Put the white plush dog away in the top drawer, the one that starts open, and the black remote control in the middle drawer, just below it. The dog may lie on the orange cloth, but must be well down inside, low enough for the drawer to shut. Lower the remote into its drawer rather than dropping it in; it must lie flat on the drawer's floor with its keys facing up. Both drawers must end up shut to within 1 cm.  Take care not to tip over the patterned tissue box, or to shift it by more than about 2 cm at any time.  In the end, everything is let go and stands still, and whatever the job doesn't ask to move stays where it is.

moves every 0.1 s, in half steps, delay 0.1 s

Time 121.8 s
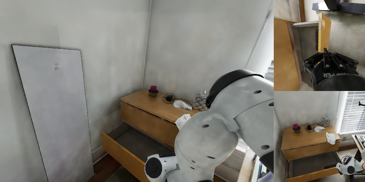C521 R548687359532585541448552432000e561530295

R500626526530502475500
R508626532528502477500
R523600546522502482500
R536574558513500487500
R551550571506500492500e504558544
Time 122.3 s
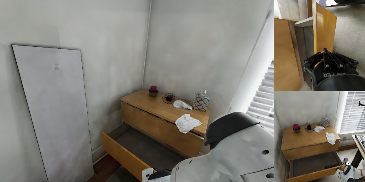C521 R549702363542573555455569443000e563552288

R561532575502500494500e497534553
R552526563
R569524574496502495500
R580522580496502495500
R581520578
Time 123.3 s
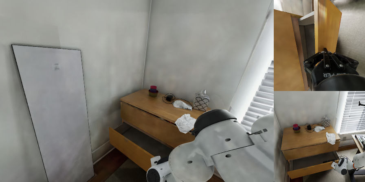C521 R565705388542571557456571445000e562558302

R581520576
R582520577498500493500
R585520579498498493500e511530567
R582520574496498492500e511528567
R583520575496500495500
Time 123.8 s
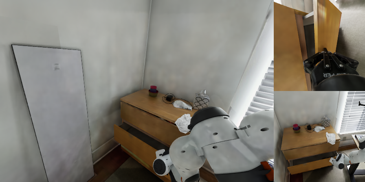C521 R575705401542570557456571445000e562561310

R580520573
R577520567
R567520554498500493500
R558520545498498493500
R550522537496498495500e516522545
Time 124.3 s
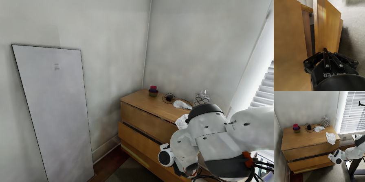C521 R585705413543570556455571446000e564563319

R541524529496496495500e516520545
R536526525495498496500
R531526522
R530524521
R530524521
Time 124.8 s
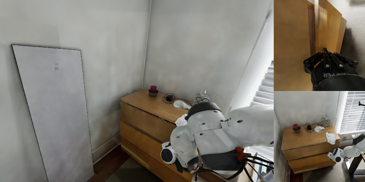C521 R589705417543570557457571445000e565563324

R530524521
R528524519
R526524518
R525524514
R523524513
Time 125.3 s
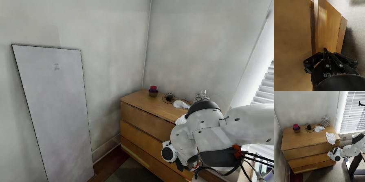C521 R590705419543571556456571445000e565563326

R521524512
R521524512
R520524510
R517520508
R511512506
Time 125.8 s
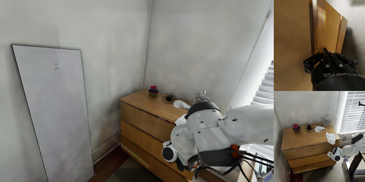C521 R592707420543571556456570445000e566564327

R511506506
R511500506
R511498506
R511498506
R511498506
R511498506
R511498506
R511498506
R511498506
R511496506
R494484485
R477472464
R465460447
R448448427
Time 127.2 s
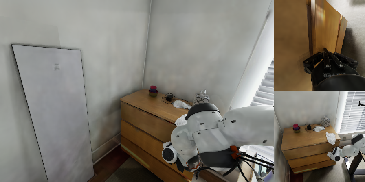C521 R591708420543571556456570444000e566565327

R434438406
R434436396
R431424383
R432414376497506500500e468376434
R438396378494508505522e470356444
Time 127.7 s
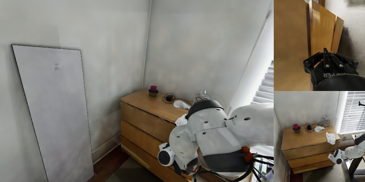C521 R581701411542570558459571444000e562557319

R444382383489508507522
R459362397485508509540
R478388414485506506540
R486382418481506508536
R486374421477502510540
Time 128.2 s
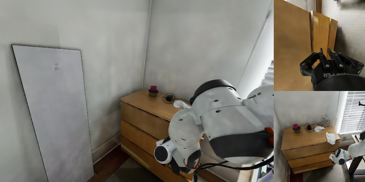C521 R571685400540573555454568443032e559538314

R481360420475500513540
R484386426476500512540
R490420431481500508534
R496456436485498506526
R499478443488498503517
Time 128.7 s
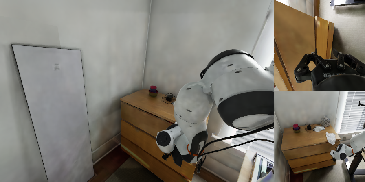C521 R569668396538579549450562439076e561518315

R497490449490496503509
R493492454490496503500
R491492460492496504500
R492488471
R495490484
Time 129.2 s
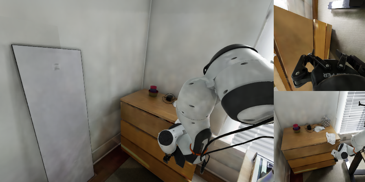C521 R569667391536581546450558436088e562514315

R498494493
hold
R501502506
R502504507
R499504507
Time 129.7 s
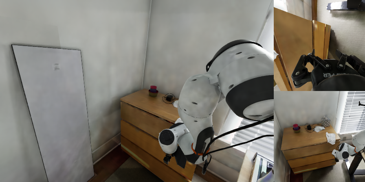C521 R569665389535582545450557435088e563512314

R499504507
R499504507
R499504507
R499504507
R501504506
R501506506
R499506504
R498504503
R495504504
R496502502
R496502502
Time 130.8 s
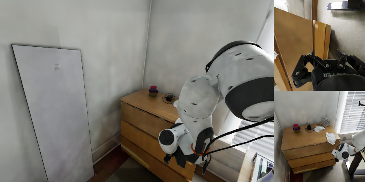C521 R569666390536582545450558435088e563512314

hold
hold
hold
hold
hold
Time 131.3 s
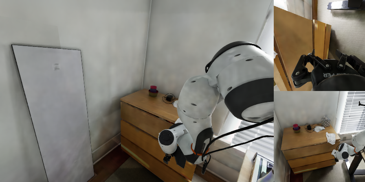C521 R569666390535582546451558435088e563513314

hold
hold
hold
hold
hold
